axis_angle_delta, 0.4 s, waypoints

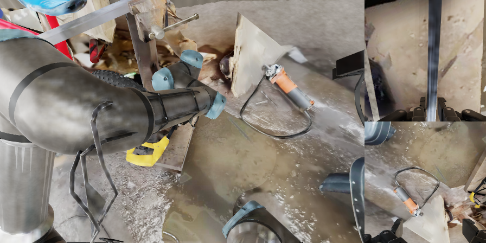R 372 -341 525, 47 -1 -88, 0 100 -1, 88. L 510 43 62, -30 22 -93, -41 -91 -8, 21. Camera 79 -2 850, 50 1 -87, 1 -100 -1

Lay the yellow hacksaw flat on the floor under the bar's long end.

left position: -4.6 -5.0 2.0; rotation: -0.61 -0.62 0.48 0.2; gripper: 0.0
